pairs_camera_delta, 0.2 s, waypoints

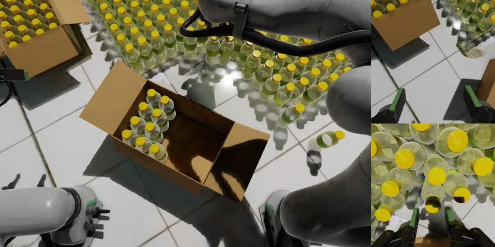R 107 -338 851, 2 27 96, 88 46 -15, 45. L -470 -125 630, 6 -17 98, 100 -3 -6, 90. Camera 925, -3 -28 -96

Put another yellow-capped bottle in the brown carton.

R: position x=+1 y=+3 z=+4 rotation rx=-1.1 ry=+0.2 rz=-0.6 grip=+1
